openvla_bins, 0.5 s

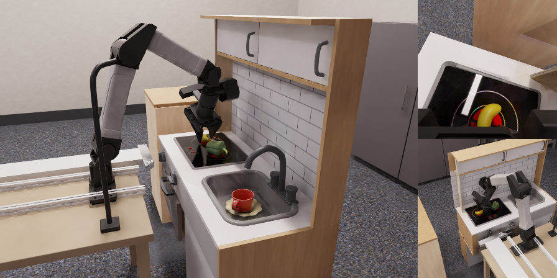R -11 -4 1161, -21 57 80, 83 -32 45, 44. Camera 491, 0 -93 -36

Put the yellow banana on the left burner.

127 99 112 131 132 123 163
